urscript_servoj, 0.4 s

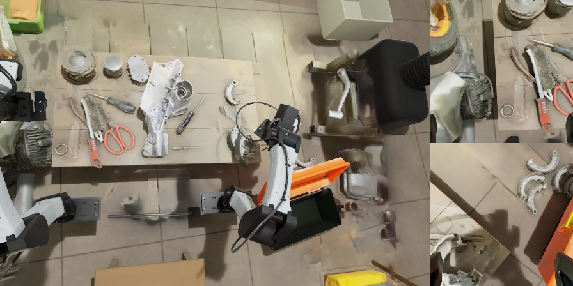R joints -22 71 56 -55 20 18, 223 -433 401, 17 -44 -88, -71 -67 20, 89. L joints 12 77 99 -85 5 12, 275 322 561, 46 1 -89, -2 -100 -2, 98. Camera 28 21 1278, 19 -25 -95, -4 -97 24
servoj([-0.3904, 1.2325, 0.9753, -0.9652, 0.3464, 0.3188]) # right
rq_move(24) # right
servoj([0.2088, 1.3509, 1.7224, -1.4748, 0.0905, 0.2145]) # left
rq_move(0) # left

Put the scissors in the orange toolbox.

servoj([0.0339, 1.3324, 1.1940, -1.0584, 0.2809, 0.4154]) # right
rq_move(42) # right
